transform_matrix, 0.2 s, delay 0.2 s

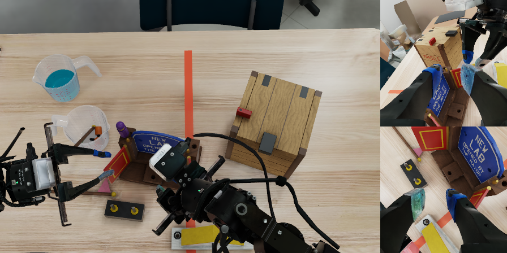R 216 43 167, 44 52 -73, 76 -65 -1, 23. L 226 133 242, 24 -97 -7, -93 -21 -32, 22. Camera 1 2 865, 43 0 -90, 0 -100 0
right matrix: 0.482 0.758 0.439 0.216 0.548 -0.652 0.525 0.043 0.684 -0.012 -0.729 0.167; gripper: 0.023
left matrix: -0.291 -0.925 0.243 0.226 -0.145 -0.208 -0.967 0.133 0.946 -0.317 -0.074 0.242; gripper: 0.022

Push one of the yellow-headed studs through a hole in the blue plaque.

right matrix: 0.356 0.872 0.335 0.197 0.626 -0.489 0.608 0.075 0.694 -0.007 -0.720 0.113; gripper: 0.024
left matrix: -0.293 -0.925 0.243 0.226 -0.146 -0.208 -0.967 0.133 0.945 -0.319 -0.074 0.242; gripper: 0.023
